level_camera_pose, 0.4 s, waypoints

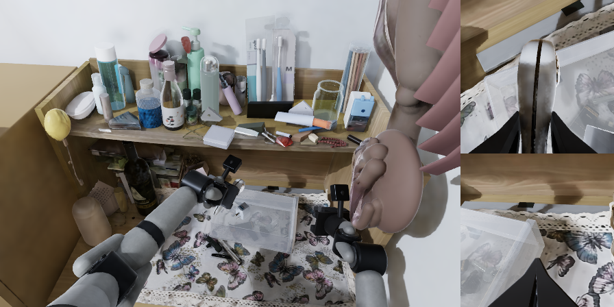R 266 674 540, -22 45 87, 97 18 16, 0. L 14 691 611, 36 75 55, 83 1 -56, 24. Camera 803, 1 65 76, 100 -2 0
R566669385478545587597518516000 L503673403536575555583501444024

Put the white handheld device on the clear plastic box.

R567668385478545586597518516000 L504674404537575555583500444012
